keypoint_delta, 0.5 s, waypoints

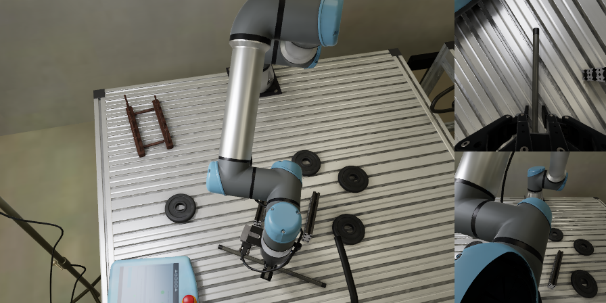R 116 1113 355, -1 100 1, 36 0 93, 27. Camera 1126, 0 84 55, 100 0 0

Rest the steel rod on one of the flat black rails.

R500487500510500524490500474
